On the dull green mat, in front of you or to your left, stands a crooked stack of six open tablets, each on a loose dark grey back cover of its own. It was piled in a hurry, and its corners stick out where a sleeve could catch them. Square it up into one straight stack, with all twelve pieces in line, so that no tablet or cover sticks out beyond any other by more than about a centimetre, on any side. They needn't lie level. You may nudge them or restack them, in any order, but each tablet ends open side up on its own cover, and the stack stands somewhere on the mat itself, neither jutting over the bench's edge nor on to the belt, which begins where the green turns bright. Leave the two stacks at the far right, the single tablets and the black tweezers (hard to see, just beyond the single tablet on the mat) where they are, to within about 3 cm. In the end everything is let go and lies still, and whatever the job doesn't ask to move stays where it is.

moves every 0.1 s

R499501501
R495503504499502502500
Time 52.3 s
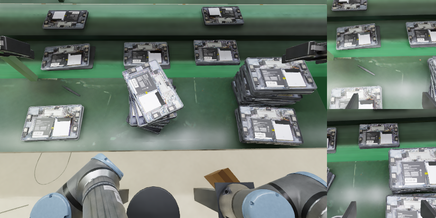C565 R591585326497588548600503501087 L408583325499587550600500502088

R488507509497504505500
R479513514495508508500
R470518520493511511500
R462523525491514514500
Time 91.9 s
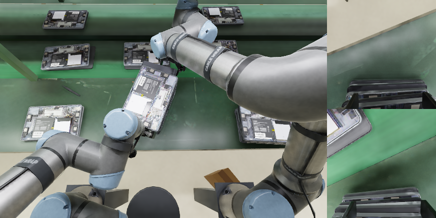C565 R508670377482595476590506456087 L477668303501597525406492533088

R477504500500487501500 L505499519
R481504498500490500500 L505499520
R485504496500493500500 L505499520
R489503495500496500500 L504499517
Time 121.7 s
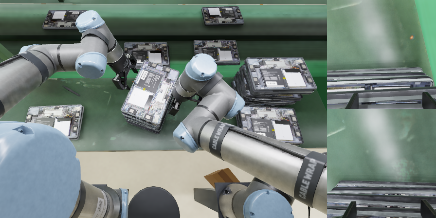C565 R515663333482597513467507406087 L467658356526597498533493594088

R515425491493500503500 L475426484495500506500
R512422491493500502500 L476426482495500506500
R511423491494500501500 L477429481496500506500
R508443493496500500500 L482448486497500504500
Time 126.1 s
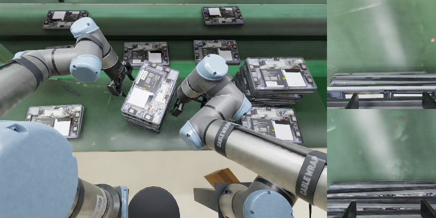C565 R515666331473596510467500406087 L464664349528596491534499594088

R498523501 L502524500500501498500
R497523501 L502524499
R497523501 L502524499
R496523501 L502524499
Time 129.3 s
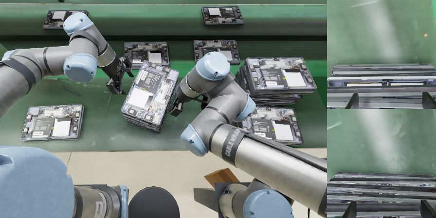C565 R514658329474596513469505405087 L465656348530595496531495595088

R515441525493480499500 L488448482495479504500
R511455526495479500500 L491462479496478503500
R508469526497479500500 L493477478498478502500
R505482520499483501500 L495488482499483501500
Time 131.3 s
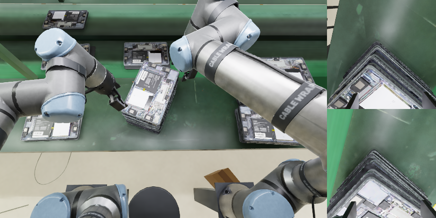C565 R517640353475596488541499409087 L463641326525596512459500591088

R495498520500483500500 L503502481500483500500
R494498521500483500500 L503502481500483500500
R494497522500482500500 L504502480499482500500
R494498519500484500500 L503502483499484500500
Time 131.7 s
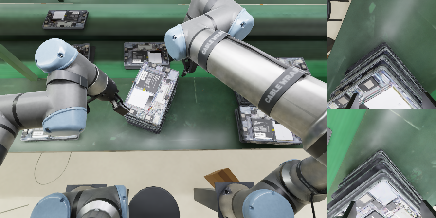C565 R515639359477596484555499416087 L465641321523596516445500583088

R494498520500483500500 L504502482499483500500
R493498520500483500500 L505502482500483500500
R492498522500481500500 L506502480500481500500
R494498517500485500500 L504502484500485500500
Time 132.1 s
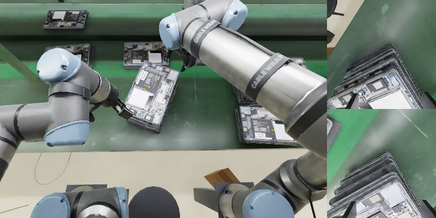C565 R514639363479596481565499424087 L466641317521596518435500576088

R492498517500485501500 L506502484500484500500
R491498517501484501500 L508502485500484500500
R490498517501484501500 L509502485500484500500
R489498517501484500500 L510502485500484500500
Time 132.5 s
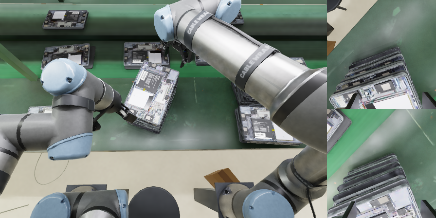C565 R512639367482596479575500434087 L468641313518596521424500565088

R488498516500484500500 L510502486500484500500
R488498515500485500500 L509502487500485500500
R489499513500486500500 L508502488500486500500
R489499512500488500500 L508501489500488500500
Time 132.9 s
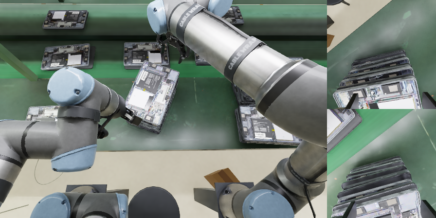C565 R510638370484596477582500443087 L470641310516596523417500556088

R490499511500489500500 L507501490500489500500
R490499510500490500500 L507501492499490500500
R491499509500491500500 L506501493499491500500
R492499508500491500500 L506502493499492500500
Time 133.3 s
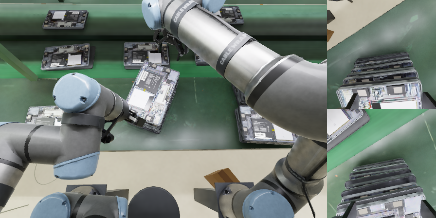C565 R507638373487596475588500452087 L473641307514596524412500548088

R493499507500492500500 L505502494500493501500
R494499506500493500500 L504502495500494501500
R494499505500494500500 L504502496500494501500
R494499505500495500500 L503502496500495500500
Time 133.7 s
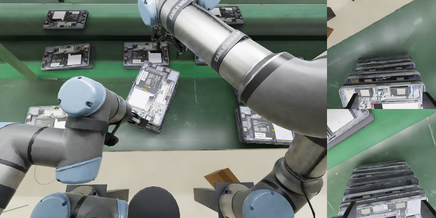C565 R506638374488596474590499457087 L474641306512596525410500543088

R494500504500496500500 L503502497500495500500
R495500504500496500500 L503502497500496500500
R495500504500496500500 L502501497500496500500
R495500504500496500500 L502501497500496500500
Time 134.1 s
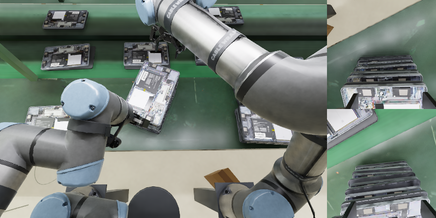C565 R505638375489596474591499460087 L475641305511596526408500540088

R496499504500496501500 L502501497500497500500
R496499503500497501500 L502502498500497500500
R496499503500497500500 L502502498500497500500
R496499503500497500500 L502502498499497501500
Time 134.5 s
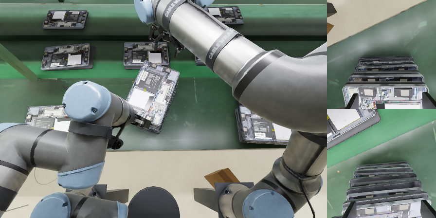C565 R504638376490596473593500463087 L476641304511596526407500537088

R496499503500497500500 L502502498499497501500
R496500503501497500500 L502502498499497501500
R496500503501497500500 L502502498500497500500
R496500503500496500500 L502502498500497500500
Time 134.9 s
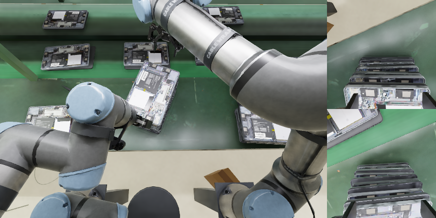C565 R503638377490596473593500464087 L476641304510596526406500535088

R496500503500497500500 L501502499
R497499502
R498499502
R498499501
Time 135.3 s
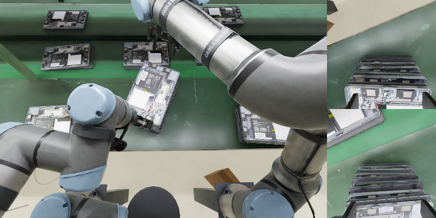C565 R503638377491596473594500467087 L477641303510596526406500534088

hold
hold
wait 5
R501506499500500501500 L501505500
R502512498499500502500 L502510500
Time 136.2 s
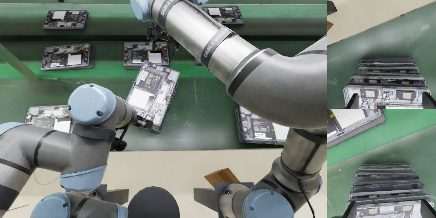C565 R502638377491596473594500467087 L477642304509596526406500533088

R502518497498500503500 L503515500501500501500
R503521497497500504500 L503519500
R504523497497500504500 L504521500
R504525496497501504500 L504522501502500501500
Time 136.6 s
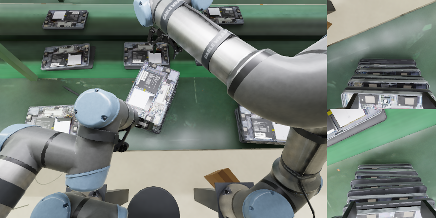C565 R503643377488595471594502467087 L477646304509596527406499533088

R504526496497501504500 L504523501
R504525496497501504500 L504522501
R503525496497500504500 L504522500502500501500
R503525496497500504500 L504522500
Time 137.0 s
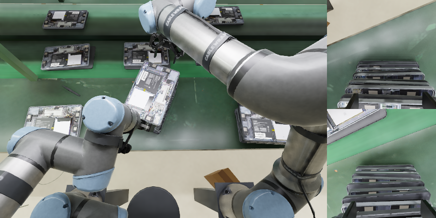C565 R503648376485594469594504467087 L478651304508596528406498533088

R503525496496500504500 L504522499502501502500
R503524496496500504500 L505521499
R503523496497501504500 L505520499
R503522496497501504500 L504518499502501502500
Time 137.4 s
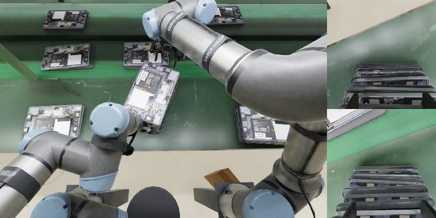C565 R504654375482593467594506466087 L479656304507595529406496534088

R503520496497501503500 L504517499
R503519496497500503500 L504515499
R503517496498500503500 L503514500
R502514497 L503511500
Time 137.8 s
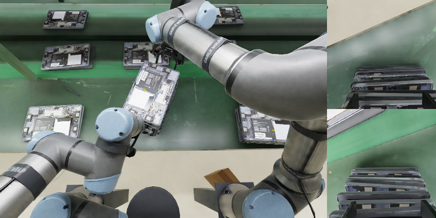C565 R504658374479591465594508466087 L480660304506595530406495534088

R501512497 L503510500
R501511496498500501500 L503508501
R501510496 L503508501
R500509495498500501500 L503507502
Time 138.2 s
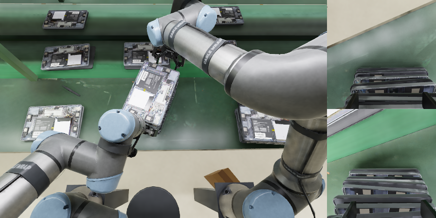C565 R504661373479591464594509466087 L480662304506595530406495534088

R500509495 L503507502
R500508496 L502506502
R500506496 L502504502
R500504495 L502503503
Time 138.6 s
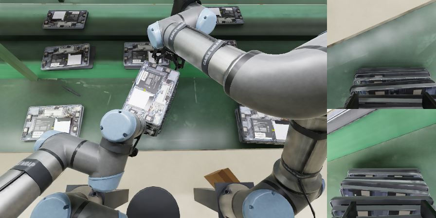C565 R504662372478590463594509466087 L481664305506595530406495534088

R499503495 L502501504
R499501495 L502501504
R498500495 L502500505
R499499495 L502499505
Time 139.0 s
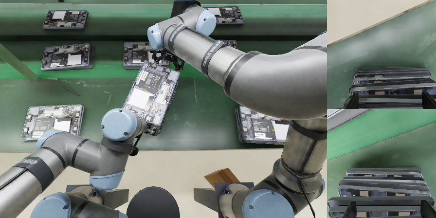C565 R504663371478590463594509466087 L481665306506595530406495534088

R499499496 L502499504
R499499496 L501498504
R499499496 L500498504
R499499496 L500498505
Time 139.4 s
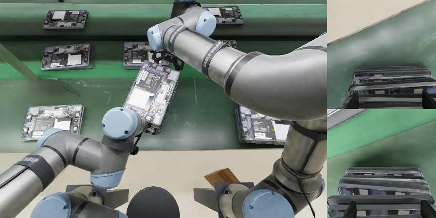C565 R504663370478590463594509466087 L481665306506595530406495534088

R499499496 L500498505
R499499496 L500498505
R499499497 L500498505
R499499497 L500498505
